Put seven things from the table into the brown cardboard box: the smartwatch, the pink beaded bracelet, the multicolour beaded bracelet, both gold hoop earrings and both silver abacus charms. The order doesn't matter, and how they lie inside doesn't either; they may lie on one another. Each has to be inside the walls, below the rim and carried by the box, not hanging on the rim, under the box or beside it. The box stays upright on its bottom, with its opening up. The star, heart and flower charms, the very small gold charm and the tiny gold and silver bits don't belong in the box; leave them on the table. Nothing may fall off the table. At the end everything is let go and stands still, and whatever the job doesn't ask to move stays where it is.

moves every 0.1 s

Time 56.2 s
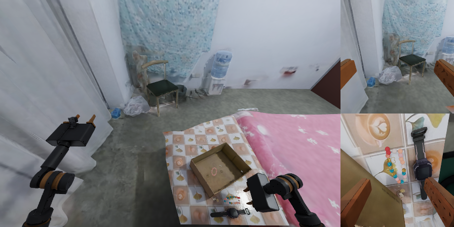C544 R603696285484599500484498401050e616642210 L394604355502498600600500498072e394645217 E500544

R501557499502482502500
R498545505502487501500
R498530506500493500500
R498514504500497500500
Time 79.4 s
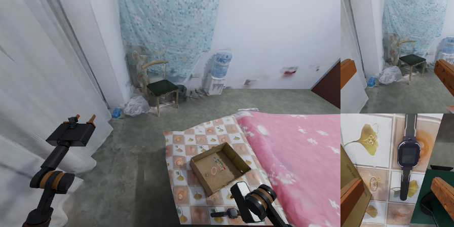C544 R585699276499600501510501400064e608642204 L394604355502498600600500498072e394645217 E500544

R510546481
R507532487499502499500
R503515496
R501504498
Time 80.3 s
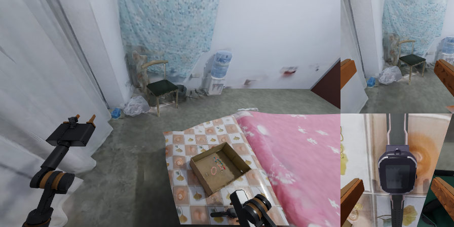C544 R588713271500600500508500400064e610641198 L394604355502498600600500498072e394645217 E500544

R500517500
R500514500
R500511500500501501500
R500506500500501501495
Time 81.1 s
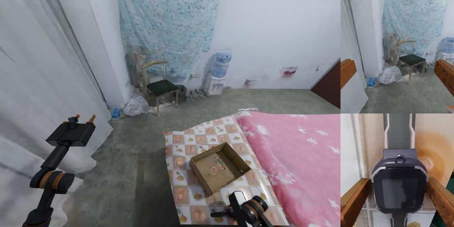C544 R588718272499600500507500400050e610641198 L394604355502498600600500498072e394645217 E500544

R500500500500500500491
R500500500500500500491
R500500500500500500491
R500500500500500500491
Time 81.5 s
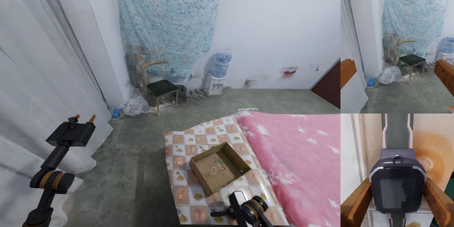C544 R588718272499600500507500400043e610641198 L394604355502498600600500498072e394645217 E500544

R500500500500500500491
R500500500500500500495
R500500500500500500495
R500496500500500500495
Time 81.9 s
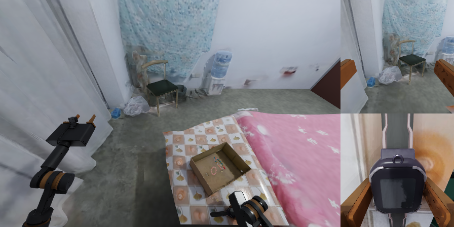C544 R588718272499600500507500400043e610641198 L394604355502498600600500498072e394645217 E500544

R500492500500500500505
R500484500
R500478500
R500481501
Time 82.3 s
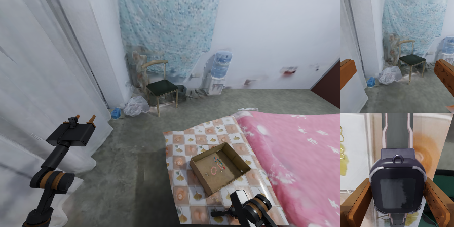C544 R588711272499600500507500400043e610641198 L394604355502498600600500498072e394645217 E500544

R500485501
R500492500
R500498500
hold
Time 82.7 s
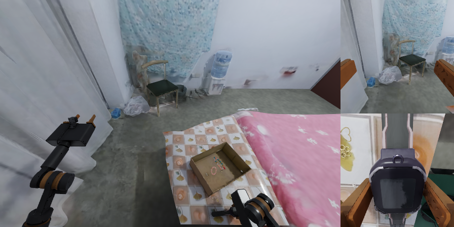C544 R588709272499600500507500400043e610641198 L394604355502498600600500498072e394645217 E500544

hold
R500489500
R500479500500499500500
R499461504500498500500
R499446507500497500500
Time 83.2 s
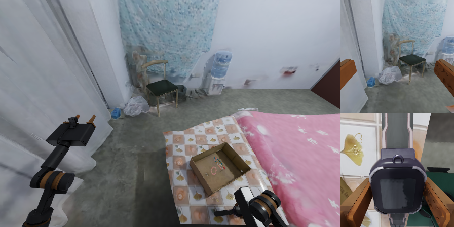C544 R589696272500600498508498400043e610641202 L394604355502498600600500498072e394645217 E500544

R498444525501496500500
R497449540501495500500
R497466557501495500500
R497483567501495500500
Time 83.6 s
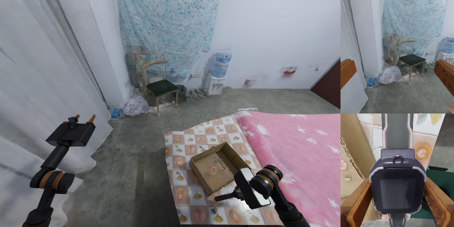C544 R588679290500600499516499401043e608642225 L394604355502498600600500498072e394645217 E500544

R497493570501494500500
R497497570501494500500
R498506568500495499500
R498514566500495499500
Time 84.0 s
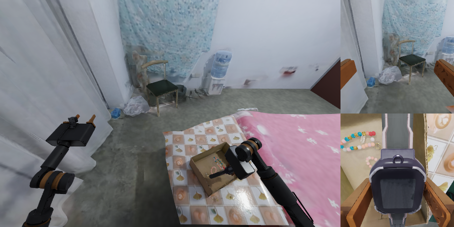C544 R587681319500600499524499403043e607637249 L394604355502498600600500498072e394645217 E500544

R499533552500495500500
R499549539500496500500
R500558518499496499500
R501558505499496499500
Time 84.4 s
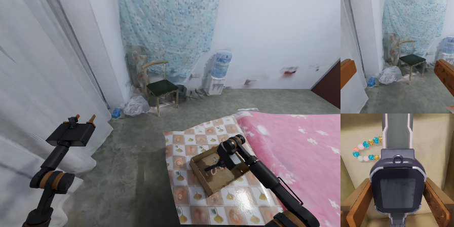C544 R586698333500600500529500404043e605633258 L394604355502498600600500498072e394645217 E500544

R501545499
R501530498
R500514500500499500514
R500504499500499500514
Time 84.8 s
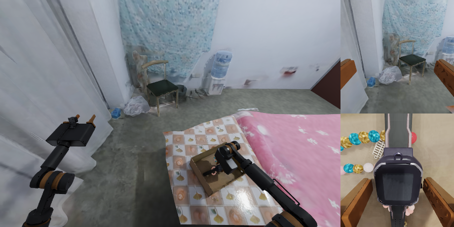C544 R587712332500600499531499405048e603633258 L394604355502498600600500498072e394645217 E500544

R500501500500500500509
hold
hold
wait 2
R500488498
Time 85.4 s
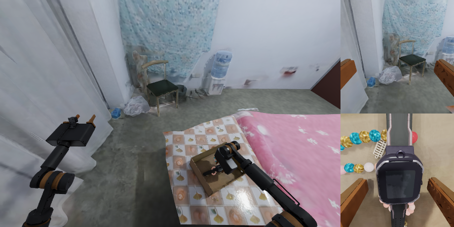C544 R586711332500600499532499405057e604633258 L394604355502498600600500498072e394645217 E500544

R500475497
R500455496500500500516
R500438493501500500516
R499433490501500501508
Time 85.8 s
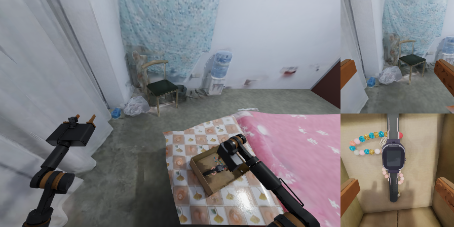C544 R586691329501600499532498405073e605633257 L394604355502498600600500498072e394645217 E500544

R499434486
R500451487
R499468490
R500485494
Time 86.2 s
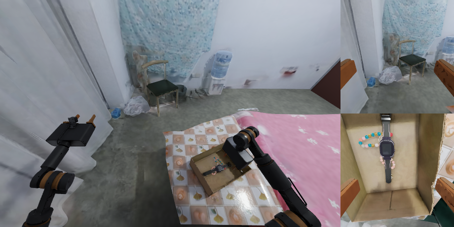C544 R586673325500600499532499405073e606633258 L394604355502498600600500498072e394645217 E500544

R500496499
hold
hold
hold
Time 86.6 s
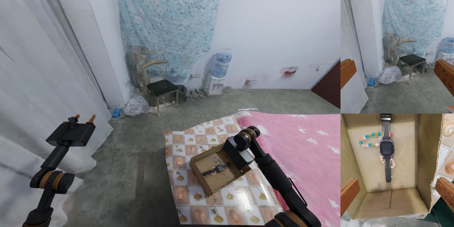C544 R586672324500600499532499405073e606633258 L394604355502498600600500498072e394645217 E500544

hold
hold
hold
hold
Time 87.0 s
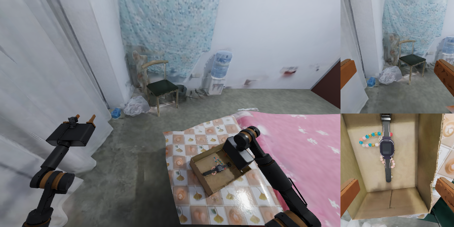C544 R586672324500600499532499405073e606633258 L394604355502498600600500498072e394645217 E500544

hold
hold
hold
hold
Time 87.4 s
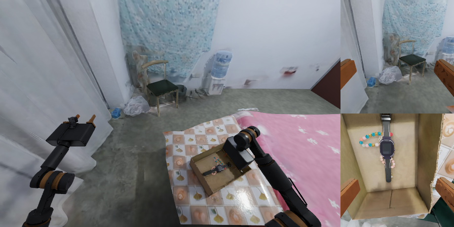C544 R586672324500600499532499405073e606633258 L394604355502498600600500498072e394645217 E500544

done
